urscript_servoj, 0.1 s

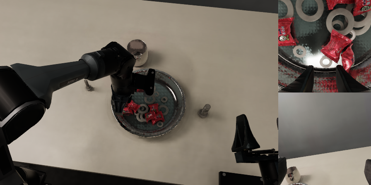R joints 11 1 -1 18 5 1, 180 -257 249, 98 20 4, 20 -93 -31, 100. L joints -31 115 -73 -2 54 53, 288 66 40, 0 0 -100, -100 -1 0, 29. Camera -13 -19 741, 42 6 -91, 13 -99 0
servoj([0.1891, 0.0103, -0.0178, 0.3110, 0.0807, 0.0195]) # right
rq_move(0) # right
servoj([-0.5457, 2.0009, -1.2803, -0.0374, 0.9424, 0.9207]) # left
rq_move(182) # left

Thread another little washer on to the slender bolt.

servoj([-0.5508, 2.0316, -1.2733, -0.0361, 0.9219, 0.9194]) # left
